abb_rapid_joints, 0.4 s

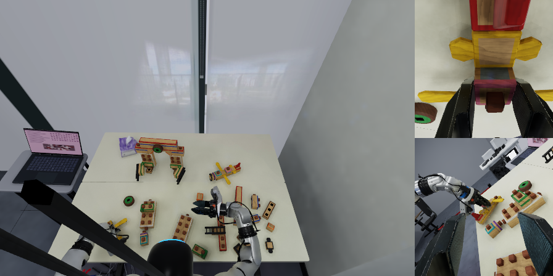R joints -44 -43 7 9 69 55 55, 300 -47 192, 14 99 -1, 78 -12 -62, 49. L joints -58 98 -70 4 35 -38 -43, 245 327 39, 23 16 -96, -57 82 0, 31. Camera -62 -68 1000, 68 -4 -73, -3 -100 2
T_ROB_R: MoveAbsJ [-44.4,-42.6,7.2,8.9,69.0,55.4,54.8], vmax, fine, tool0;
T_ROB_R: g_MoveTo 48.9;
T_ROB_L: MoveAbsJ [-58.1,98.1,-69.6,3.8,34.8,-37.7,-42.6], vmax, fine, tool0;
T_ROB_L: g_MoveTo 31.2;

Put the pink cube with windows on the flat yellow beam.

T_ROB_R: MoveAbsJ [-47.3,-50.4,13.2,5.1,57.1,49.6,61.1], vmax, fine, tool0;
T_ROB_R: g_MoveTo 49.8;
T_ROB_L: MoveAbsJ [-59.1,100.3,-68.7,2.1,32.8,-38.7,-44.5], vmax, fine, tool0;
T_ROB_L: g_MoveTo 46.5;
